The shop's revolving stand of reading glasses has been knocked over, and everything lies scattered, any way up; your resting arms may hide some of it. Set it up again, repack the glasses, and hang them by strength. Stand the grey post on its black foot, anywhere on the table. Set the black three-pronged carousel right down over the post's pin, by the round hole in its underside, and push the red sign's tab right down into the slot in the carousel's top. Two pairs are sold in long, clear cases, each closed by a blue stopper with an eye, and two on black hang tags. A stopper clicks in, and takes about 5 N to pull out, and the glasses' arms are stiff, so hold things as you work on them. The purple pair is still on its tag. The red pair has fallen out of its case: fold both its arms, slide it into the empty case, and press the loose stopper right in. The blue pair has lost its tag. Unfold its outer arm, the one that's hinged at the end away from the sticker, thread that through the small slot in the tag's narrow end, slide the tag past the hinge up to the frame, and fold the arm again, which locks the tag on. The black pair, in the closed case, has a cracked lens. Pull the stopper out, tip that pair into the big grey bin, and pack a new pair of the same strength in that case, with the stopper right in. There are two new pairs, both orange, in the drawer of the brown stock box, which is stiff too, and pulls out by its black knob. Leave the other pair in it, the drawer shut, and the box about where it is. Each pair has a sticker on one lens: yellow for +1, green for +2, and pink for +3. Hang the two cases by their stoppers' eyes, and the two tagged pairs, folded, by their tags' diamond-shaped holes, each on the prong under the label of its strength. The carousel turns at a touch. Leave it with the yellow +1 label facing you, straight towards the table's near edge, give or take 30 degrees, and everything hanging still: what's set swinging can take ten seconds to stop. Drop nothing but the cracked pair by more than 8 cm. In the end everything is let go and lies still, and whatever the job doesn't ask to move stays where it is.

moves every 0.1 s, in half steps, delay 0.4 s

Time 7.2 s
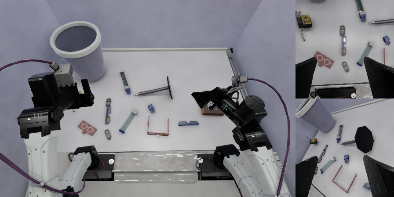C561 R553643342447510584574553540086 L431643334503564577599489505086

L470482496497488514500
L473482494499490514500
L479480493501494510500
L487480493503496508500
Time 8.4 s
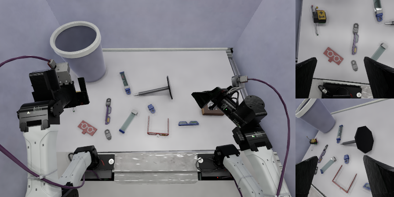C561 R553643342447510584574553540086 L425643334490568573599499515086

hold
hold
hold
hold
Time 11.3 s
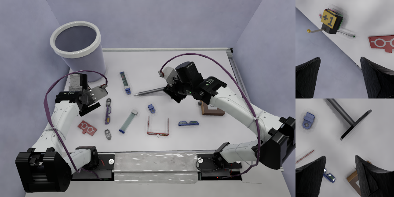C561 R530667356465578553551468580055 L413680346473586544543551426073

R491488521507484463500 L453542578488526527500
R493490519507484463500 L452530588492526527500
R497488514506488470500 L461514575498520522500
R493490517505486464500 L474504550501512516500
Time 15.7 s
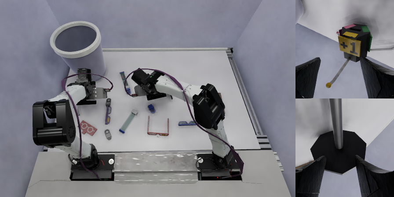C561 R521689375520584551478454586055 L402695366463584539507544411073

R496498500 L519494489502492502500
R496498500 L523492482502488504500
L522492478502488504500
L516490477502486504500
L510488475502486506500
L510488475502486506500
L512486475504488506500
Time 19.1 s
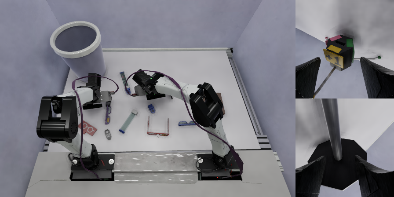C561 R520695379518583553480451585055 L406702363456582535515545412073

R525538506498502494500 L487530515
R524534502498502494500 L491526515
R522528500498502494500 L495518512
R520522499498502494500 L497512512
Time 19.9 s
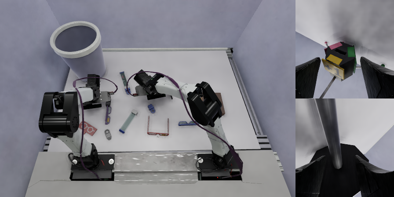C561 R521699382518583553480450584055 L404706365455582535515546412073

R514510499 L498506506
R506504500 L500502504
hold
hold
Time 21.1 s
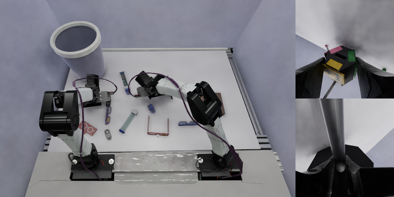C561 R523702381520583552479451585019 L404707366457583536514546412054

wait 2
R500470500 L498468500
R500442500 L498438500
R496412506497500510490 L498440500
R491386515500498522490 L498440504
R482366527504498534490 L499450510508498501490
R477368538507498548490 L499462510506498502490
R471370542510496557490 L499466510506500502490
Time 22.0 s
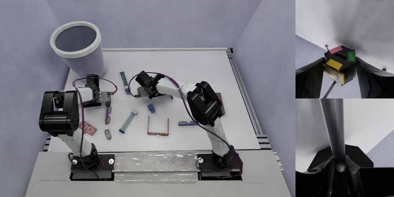C561 R524701380521584550479455586019 L404707365457584535514544411054

R465386545511496565490 L499464512508500501490
R459404545511494569490 L499466514508500501490
R451422546511494573490 L499472512508500501490
R447438544511492573490 L499486508
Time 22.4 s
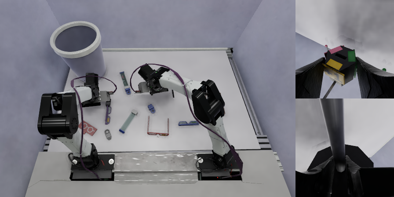C561 R525695382511590541486460591019 L404704364457584533514543411054

R445446544511492573490
R441444548514492577490 L500506496
R438438553516494579490 L500506496
R436428557518494581490 L500506496
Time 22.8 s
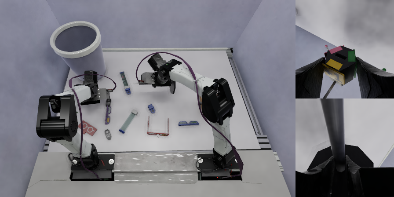C561 R525693386489592537498463593019 L404699367457582537514547413054

R434436555516494583490 L500506498
R432444553514492583490 L500506498
R429452547512492581490 L500506498
R429460543508490580490 L500506498
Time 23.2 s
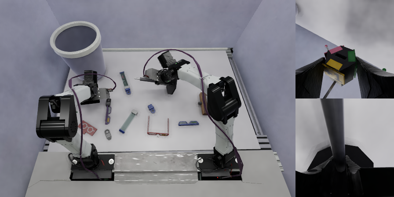C561 R524696390466588534508467594019 L404699366457582537514547413054

R431466539506488580490 L500506498
R431470539504488580490 L500506498
R435476539504486578490 L502506498
R438478535503486576490 L500504498
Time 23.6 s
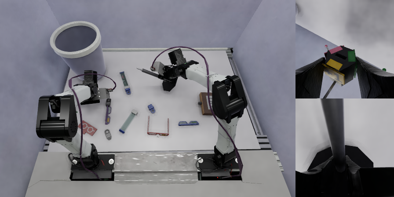C561 R522695396443574536520470593019 L404699366457582537514547413054

R442482530501486574490 L500504498
R446482524499486572490 L500504496
R449482520499486568490 L500504498
R455480513500486562490 L500504498
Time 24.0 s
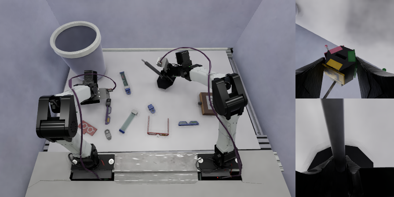C561 R518696402423553536529479593019 L404699366457582537514547413054

R461478509502486554490 L500504498
R466470500505486540490 L502504498
R468466498505488536490 L500504498
R470466500504488534490 L500504498
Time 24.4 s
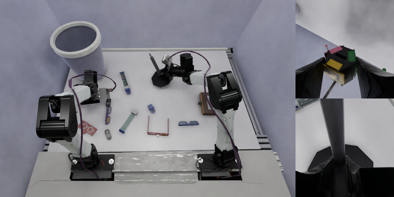C561 R515699407411530534533491594019 L404699366457582537514547413054

R470466504507488538490 L500504498
R474464506509488537490
R476458506510488529490
R478454502509490519490
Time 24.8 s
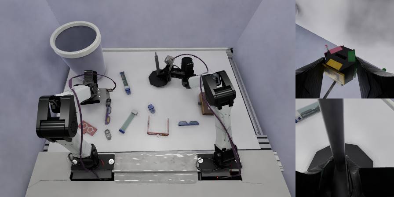C561 R513701408408519534534499594019 L404699366457582537514547413054

R480454499507490514490
R482456499507490510490
R482456499509490509490
R482458499511492507490
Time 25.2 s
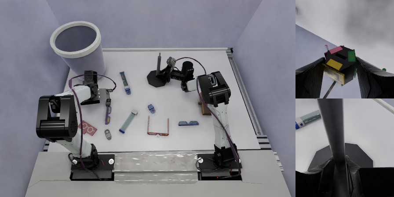C561 R512703409406506533533503594019 L404699366457582537514546412054

R486460501513494507490
R488462503514496505490
R493464509516498505490
R495472508514500503490
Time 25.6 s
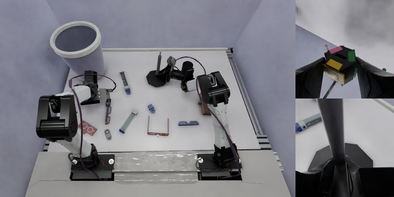C561 R511702409405505530531507595019 L404700366457582537514546412054

R496482506510502501490
R500492504506502500490
R500496504
hold
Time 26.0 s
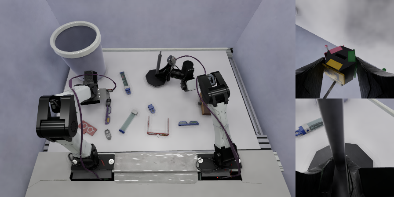C561 R510698409404502528528504596019 L404700366457582537514546412054

hold
R500510502499508492490
R500520504497512486490
R500524502495514484490
R502522500493510488490
R506516498493508492490
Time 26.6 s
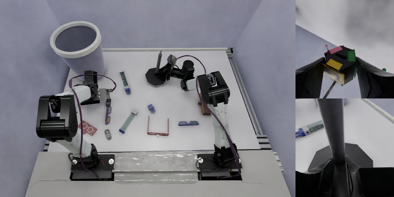C561 R510698409404501528528502596019 L404700366457582537514546412054

R508512495496506496490
R508512493496504496490
R507518491
R507522491
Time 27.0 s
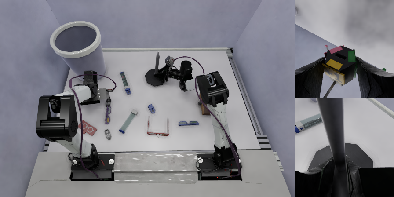C561 R509702410405506532532501595019 L404700366457582537514546412054

R507522491
R507522491
R507522491
R507522491
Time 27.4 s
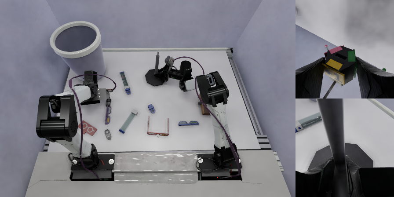C561 R509702411406506533533501594019 L404700366457582537514546412054

R507522491
R507522489
R505518490
R502512494
R502512494
R502512494
R504512496
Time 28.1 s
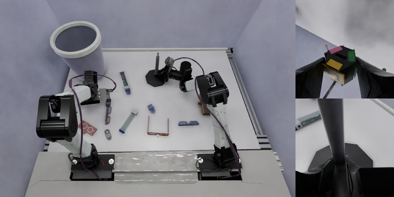C561 R510703410406507534534501594019 L404700366457582537514546412054

R502512496
R502512494
R500512494
R502512494
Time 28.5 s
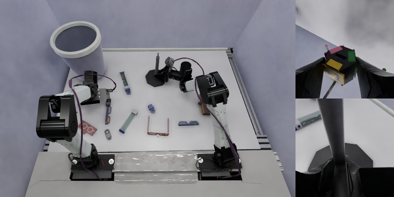C561 R510703410406506534534500594019 L404700366457582537514546412054

R502512496
R502512496
R500512496
R500512496496500498531
R502510496496500498531
R502508496496500498529
R498492504
R497484508508500503500
R497482508508500503500
R497482508508500503500
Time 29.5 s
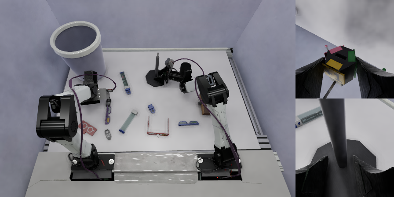C561 R510706409406509534535504594048 L404700366457582537514546412054

R497482508508500503500
R497484508508500503500
R499488508506500502500
R498490506
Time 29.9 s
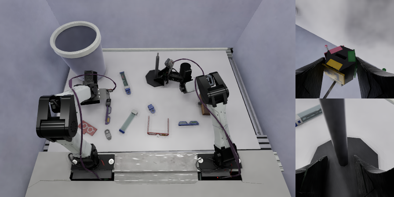C561 R510706409406510534535505594049 L404700366457582537514546412054

R498494504
R498496504
hold
hold
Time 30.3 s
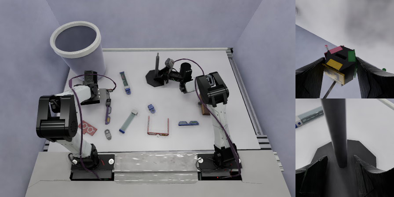C561 R510705409406508534534502594049 L404700366457582537514546412054

hold
R500504498
R500504498
R500504498
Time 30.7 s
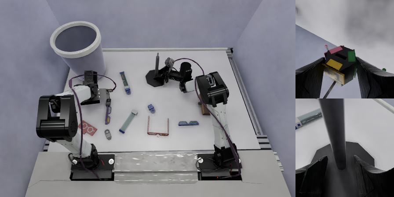C561 R510704410406507534534501594049 L404700366457582537514546412054

R502504498
R502504498
R502504500
R523494490 L522480504499502484490
R547482483 L545460509500506468490
R545484479 L545458511500506468490
R563468477 L558436520505508460490
R571454479 L568422519509510453490
R557460478 L559434514507508459490
R554458474508496501500 L567426513507508453490
R550460472512496499500 L575426511504510450490
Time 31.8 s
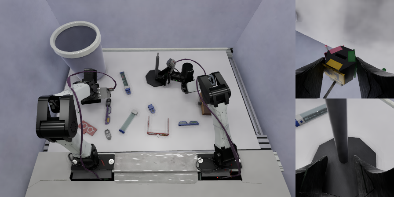C561 R514704408406509534534503594049 L407698366465587535516542411054

R538474469510496499500 L565438507503508458490
R528472474524494496521 L571428509505510454490
R519470479540494493521 L579424506504510450490
R513478479536494493515 L566432503505508456490
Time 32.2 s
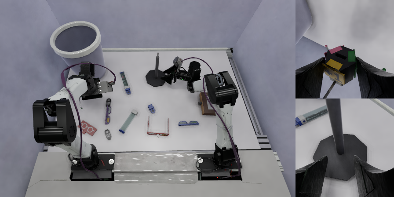C561 R522699406406508534535502594049 L415691369483591537520540411054

R513476479541494491517 L573422509507510451490
R511470479547492491516 L579420504504512446490
R509472481541494491512 L568428503505510454490
R509472479545494491500 L573420507506510449490
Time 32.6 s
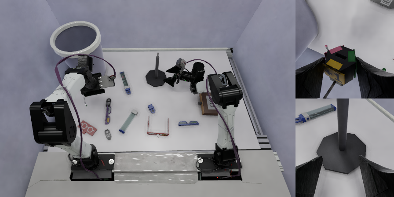C561 R525697403406507533533491594069 L423684372501592538523537410054

R509472479549494490500 L580424502502510446490
R509478479539494491500 L568434499501510452490
R506476477543494491500 L575426507502510448490
R506472475547494491500 L581430504500512444490
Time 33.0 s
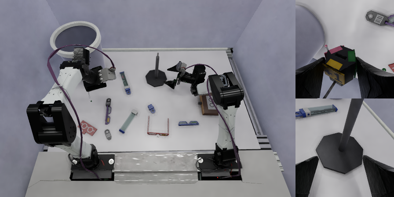C561 R525695402405505532529475592085 L429677374516590540526535410054

R506476477539494491500 L570444501496510450490
R504476476543494491500 L578434502498512446490
R504474476547492489500 L584426502498514442490
R504480476537494491500 L572434501498512450490
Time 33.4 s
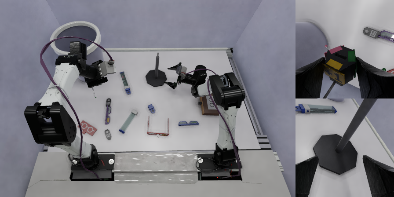C561 R526693400405503530526457586085 L437669375533585540528532410054

R502478474541492491500 L578426502500512446490
R502476474545492491500 L582422500500514442490
R502482474537494491500 L572430499498512448490
R502480472541494491500 L578420502500514444490
